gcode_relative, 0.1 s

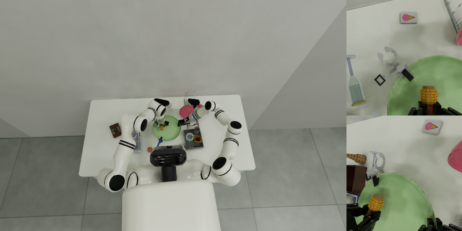R 421 -94 114, 7 56 -82, 15 -82 -55, 5. L 418 21 148, 16 -4 -99, -31 -95 -2, 18. Camera -187 -10 1438, 46 -3 -89, -9 -100 -1

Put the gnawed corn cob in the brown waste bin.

T1 G91 G1 X0.0 Y0.0 Z0.0 A0.0 B0.0 C0.0 S0.0
T2 G91 G1 X1.4 Y6.2 Z2.8 A0.1 B0.0 C0.8 S0.0
